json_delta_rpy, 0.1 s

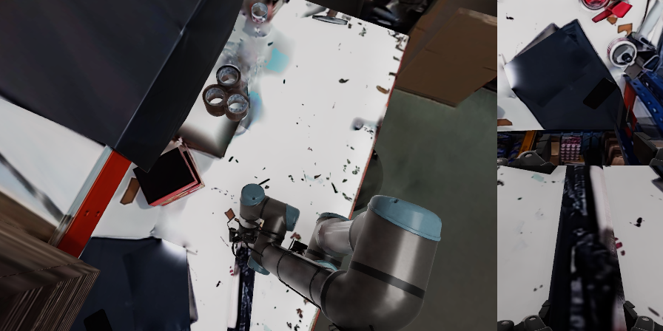R 239 -170 10, -17 55 -82, 95 30 0, 76. L 379 235 428, 47 0 -88, 1 100 1, 87. Camera 259 -230 1079, 9 -22 -97, -92 -39 0

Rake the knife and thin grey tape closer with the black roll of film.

{"right": {"position": {"x": 1.8, "y": -0.4, "z": 3.7}, "rotation": {"roll": 0.1, "pitch": 0.0, "yaw": -0.2}, "grip": 0.40}}
